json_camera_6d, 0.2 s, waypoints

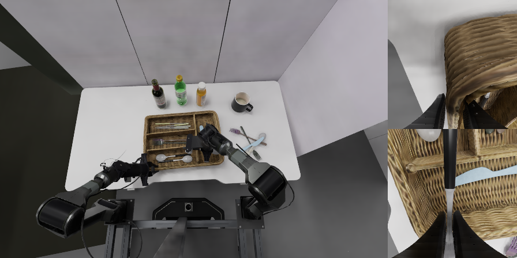R 59 95 906, 2 35 94, 8 -93 35, 6. L -187 194 934, 52 14 85, -9 -97 22, 17. Camera 1012, 1 -35 -94
{"right": {"position": [0.059, 0.095, 0.906], "rotation": [-0.996, -0.068, 0.052, 0.082, -0.934, 0.349], "gripper": 0.006}, "left": {"position": [-0.187, 0.194, 0.934], "rotation": [-0.852, 0.185, 0.489, -0.087, -0.973, 0.215], "gripper": 0.017}}

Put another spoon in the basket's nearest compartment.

{"right": {"position": [0.016, 0.104, 0.907], "rotation": [-0.999, -0.040, 0.023, 0.045, -0.936, 0.349], "gripper": 0.000}, "left": {"position": [-0.187, 0.194, 0.934], "rotation": [-0.852, 0.186, 0.489, -0.088, -0.972, 0.216], "gripper": 0.008}}
